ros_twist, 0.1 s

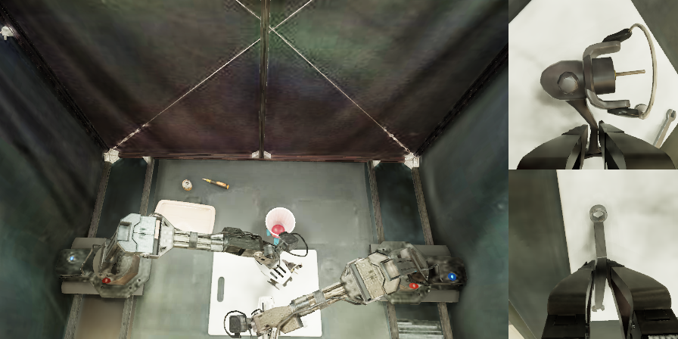R -171 -44 32, 2 -17 -99, 100 5 1, 10. L -36 -59 56, -23 -33 -92, -65 -65 40, 9. Camera -219 12 1239, 44 1 -90, 2 -100 0

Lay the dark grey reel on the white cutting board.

right_twist: {linear: {x: -0.004, y: 0.000, z: 0.000}, angular: {x: 0.00, y: 0.00, z: 0.00}}
right_gripper: {position: 0.000}
left_twist: {linear: {x: 0.011, y: -0.005, z: -0.053}, angular: {x: 0.33, y: -0.29, z: -0.04}}
left_gripper: {position: 0.000}
